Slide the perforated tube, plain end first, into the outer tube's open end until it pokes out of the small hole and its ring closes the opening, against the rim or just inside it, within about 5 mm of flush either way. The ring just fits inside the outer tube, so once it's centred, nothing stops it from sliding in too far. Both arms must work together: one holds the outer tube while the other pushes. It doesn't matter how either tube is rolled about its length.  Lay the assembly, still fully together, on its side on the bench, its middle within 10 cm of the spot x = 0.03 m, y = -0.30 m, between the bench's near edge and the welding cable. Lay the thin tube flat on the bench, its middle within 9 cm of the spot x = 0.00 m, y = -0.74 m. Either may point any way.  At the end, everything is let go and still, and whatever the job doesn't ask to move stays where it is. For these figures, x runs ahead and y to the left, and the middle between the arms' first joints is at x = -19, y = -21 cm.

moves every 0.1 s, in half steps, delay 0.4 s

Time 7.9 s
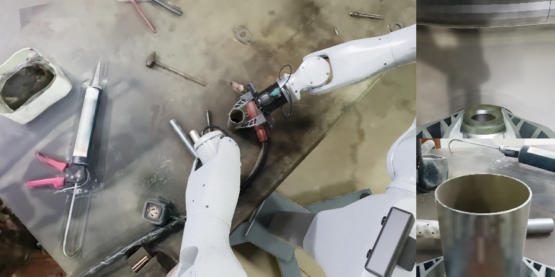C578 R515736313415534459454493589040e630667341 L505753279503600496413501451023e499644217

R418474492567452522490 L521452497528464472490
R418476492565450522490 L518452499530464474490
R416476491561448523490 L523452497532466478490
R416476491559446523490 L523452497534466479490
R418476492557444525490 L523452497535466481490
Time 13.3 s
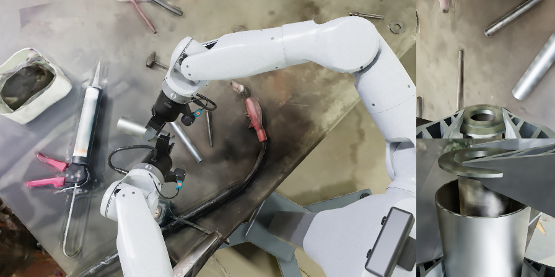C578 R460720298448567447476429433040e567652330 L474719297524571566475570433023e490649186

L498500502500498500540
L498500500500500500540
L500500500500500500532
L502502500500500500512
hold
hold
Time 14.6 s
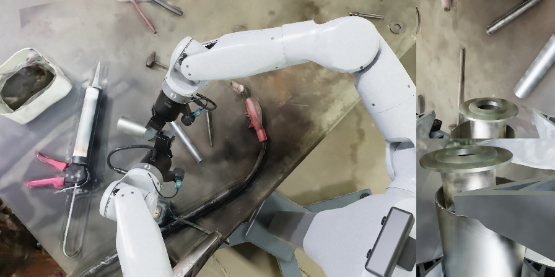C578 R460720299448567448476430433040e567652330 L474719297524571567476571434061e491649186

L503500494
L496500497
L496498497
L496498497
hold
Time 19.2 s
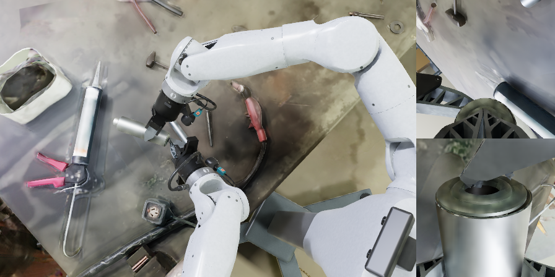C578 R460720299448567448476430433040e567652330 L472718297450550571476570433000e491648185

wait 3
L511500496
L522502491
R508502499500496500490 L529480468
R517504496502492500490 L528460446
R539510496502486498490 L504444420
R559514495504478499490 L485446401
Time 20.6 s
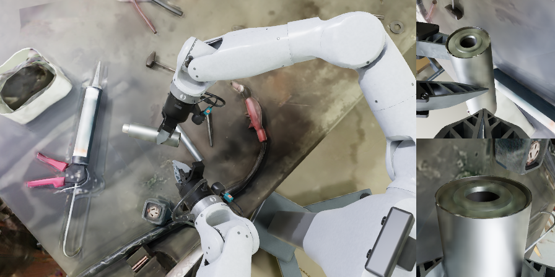C578 R470723297457570443486432428040e571652333 L475708279451550571475570433000e498644163

R625526488510452501490 L450474414506496501500
R625526487508452503490 L465480440
R625526487508454503490e540470504 L473486462504494499500
R625528487508454503490e536464501 L488492484
R627526487509450505490 L493496493
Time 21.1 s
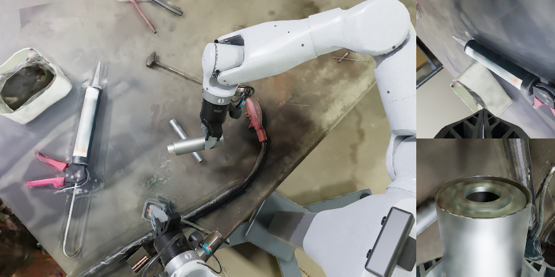C578 R501731294483575436519439423040e582649338 L463702252451551571474570433000e516659133

R621524486513454510490
R615524487516458515490
R599522487522470526490
R585520488525480534490
R561526485523488534490
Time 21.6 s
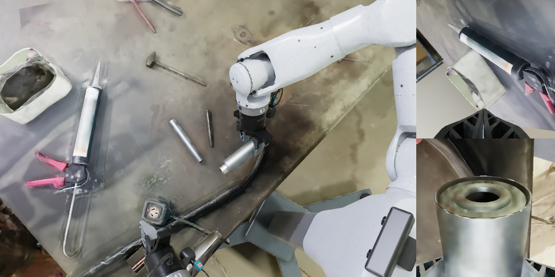C578 R533739291508581442554447434040e594645340 L459700245450550571476571434000e522669128

R541538486521496534490e587532501
R524544491516498527490
R512544490511500520490
R503540494508500513490
R507536491
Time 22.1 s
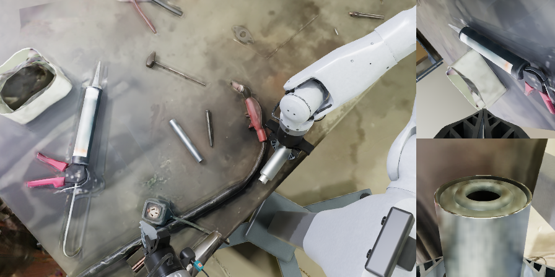C578 R553746289500592462576475440040e614646342 L459700245450550571476571434000e522669128

R505528497
R502524500
R500514500
R500506500
hold
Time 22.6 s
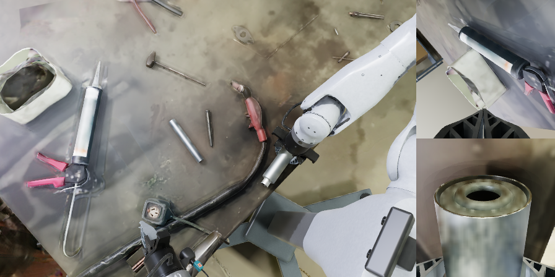C578 R556757288485595472579494439040e619652343 L459700245450550571476571434000e522669128

hold
hold
R502502502500502500516
R502502502500502500516
R500502502502500500514
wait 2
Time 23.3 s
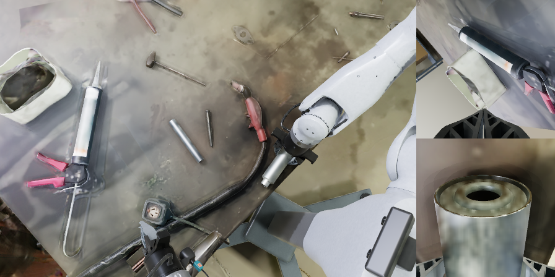C578 R556759288485595471579494439041e617652343 L459700245450550571476571434000e522669128

hold
hold
R502488502
R503476507
R504454511
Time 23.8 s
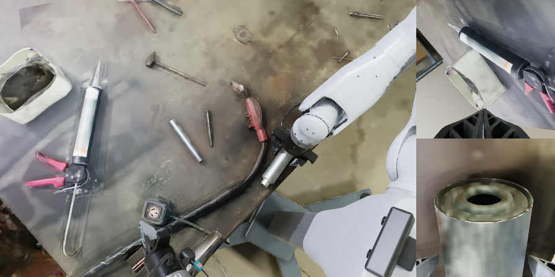C578 R556760288485595472579495439055e618652343 L459700245450550571476571434000e522669128

R504436513
R486412514500520498500
R471394516501536494500
R428422520502552488500e442436497
R392458522503566482500e357392495
R370486531508578473500e301372476
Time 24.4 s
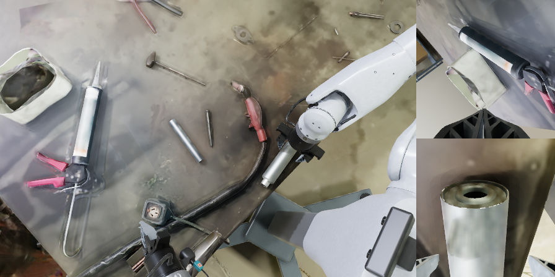C578 R559750290487595473577492437055e626651341 L459700245450550571476571434000e522669128

R352492528509588469500e277378450
R334494528511598467500e269390423
R318494527513606468500e267410398
R308492526515612470500e274432379
R302492523514612472500e285460367
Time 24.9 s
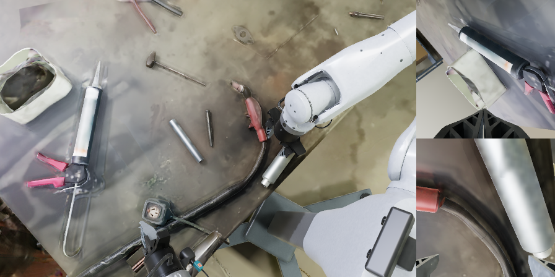C578 R543736295487596476542484411055e615639338 L459700245450550571476571434000e522669128

R303490519516612476500e302490363
R304490515517610480500e320522366
R325492510515598484500e348546384
R348494505514584488500e375566404
R393498498509556493500e414560437
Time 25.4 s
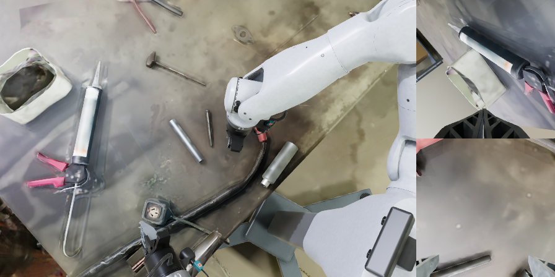C578 R514734302494599488474486404055e579626324 L459700245450550571476571434000e522669128

R444506496506524499500
R482506501502510498500
R494502501
hold
hold
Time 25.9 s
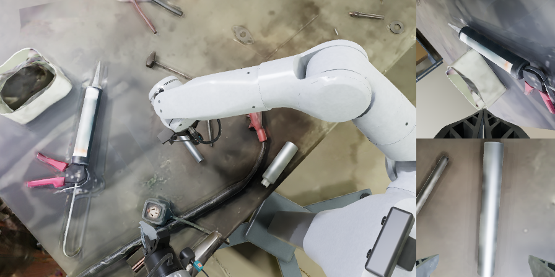C578 R482732305499600499421499439055e553634305 L459700245450550571476571434000e522669128

hold
R502512498500500500487
R502524498500500500486
R505554497500500498492
R505578495
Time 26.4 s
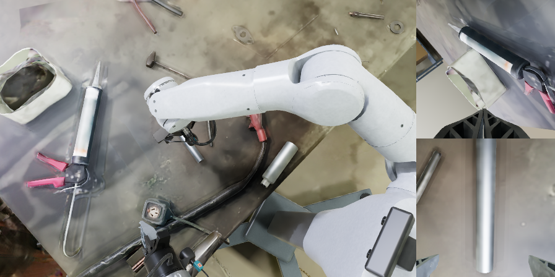C578 R481732305499600500419499441055e551636304 L459700245450550571476571434000e522669128

R507586493
R507582495
R505570497
R504560499
R502546500
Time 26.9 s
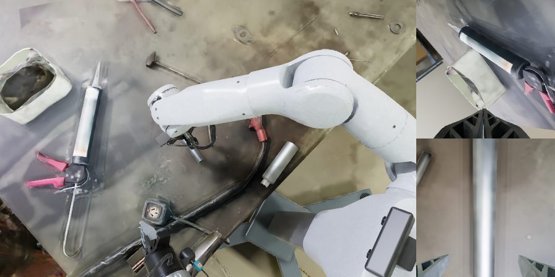C578 R481744304500600500419500441042e549641303 L459700245450550571476571434000e522669128

R500536500
R498518500
R500506500
hold
hold
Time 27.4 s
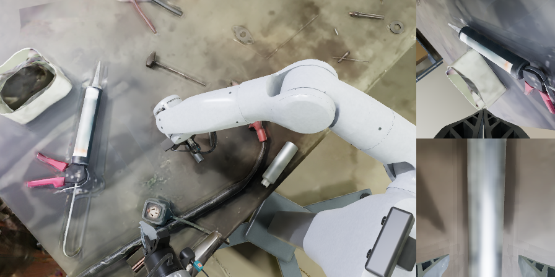C578 R482758304500600500419500441042e545650303 L459700245450550571476571434000e522669128

R498500502502500502460
R498500502502500502460
R500500500500500500472
R500500502500500500479
R500500502500500500479
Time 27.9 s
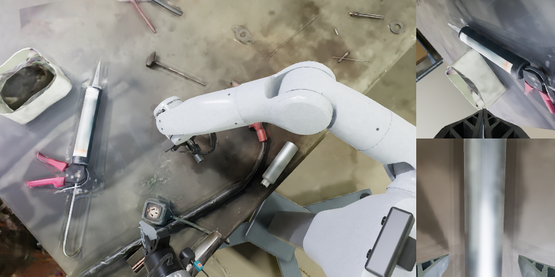C578 R482760304500600500419500441035e545651303 L459700245450550571476571434000e522669128

R500500500500500500479
R500486500
R500472500
R500436500
R498410500
R520394515500504502490
R544390529500510502490
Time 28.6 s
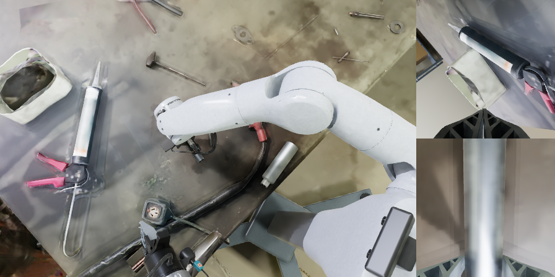C578 R482759304500600500419500441021e546649303 L459700245450550571476571434000e522669128

R580428548500518502490
R604464562500524502490
R623490569500526500490e597454569
R619492569500528500490e601466568
R618494562496528501490
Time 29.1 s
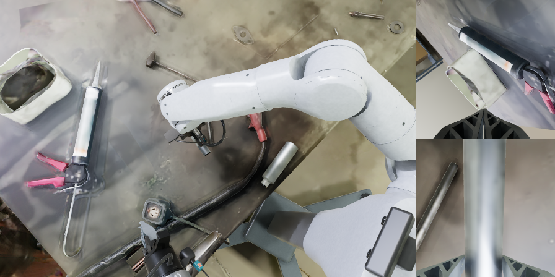C578 R489738307500600500417500445021e555634307 L459700245450550571476571434000e522669128

R618496564498528502490
R618496564498528502490
R616496562498528502490
R616496562500528502490
R614496562500528502490e623508529
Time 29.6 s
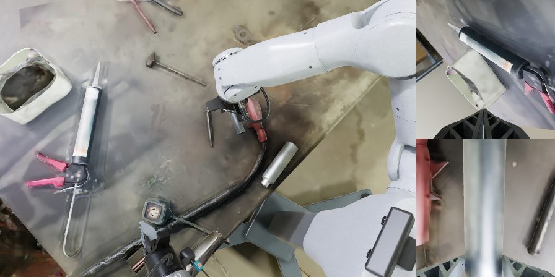C578 R519735324501600501406501466021e578623321 L459700245450550571476571434000e522669128

R612496561498528502490e626516523
R612498559497530504490
R612498559497528504490
R612496559497528504490
R610496563500524502490
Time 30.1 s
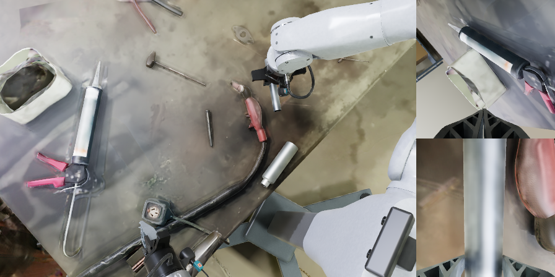C578 R549735342501600501401502489021e605620327 L459700245450550571476571434000e522669128

R611496567502520502490
R602524564502514502490
R593552556502508502490
R554582528
R521596507
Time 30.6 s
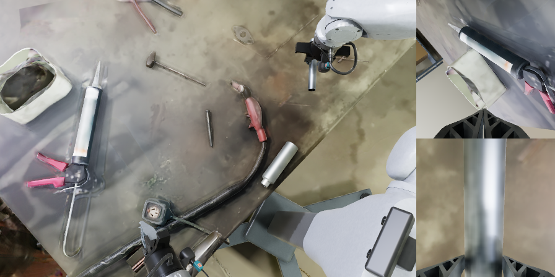C578 R579736357501600499401501512021e627622326 L459700245450550571476571434000e522669128

R503584494
R499562492
R496540497
R498532498
R498518500
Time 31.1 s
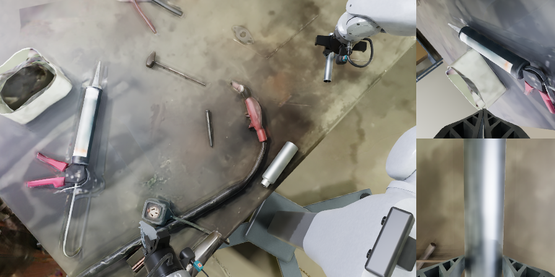C578 R595752367500600501401500516021e633630330 L459700245450550571476571434000e522669128

R498508498
hold
hold
hold
hold
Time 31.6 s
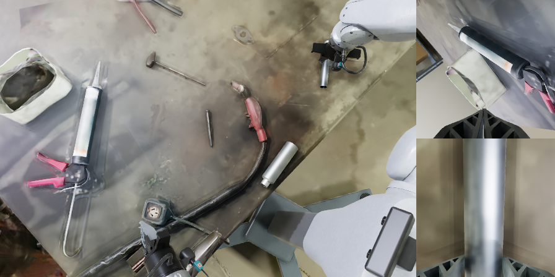C578 R595760366500600500401500517021e633637334 L459700245450550571476571434000e522669128

R498500502500500500525
R498500502500500500525
R500500500500500500520
hold
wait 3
R500488500
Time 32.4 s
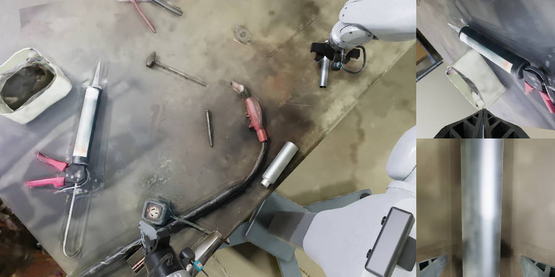C578 R594760366500600500401500517045e633636334 L459700245450550571476571434000e522669128

R500476500
R500448500
R500426502
R501414506
R501412506
R501434504
R499458504
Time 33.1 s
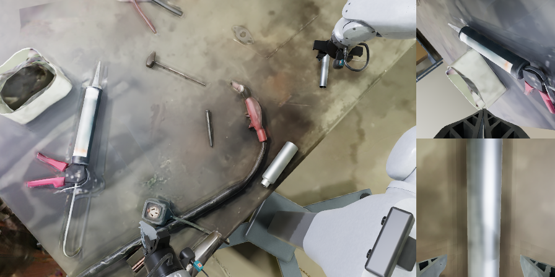C578 R594753366500600499401500517045e632632331 L459700245450550571476571434000e522669128

R500482500
R500494500
hold
hold
hold
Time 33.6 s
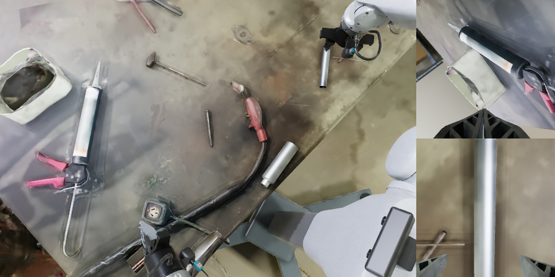C578 R594738366500600500401500517045e632622324 L459700245450550571476571434000e522669128

hold
hold
hold
hold
hold
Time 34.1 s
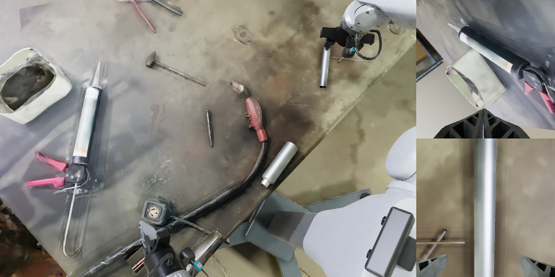C578 R594738366500600500401500517045e632621323 L459700245450550571476571434000e522669128

hold
hold
hold
hold
hold
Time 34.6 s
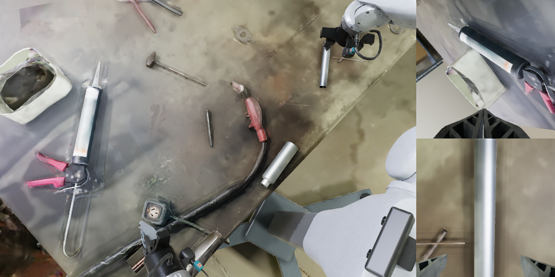C578 R594738366500600500401500517045e632621323 L459700245450550571476571434000e522669128

done
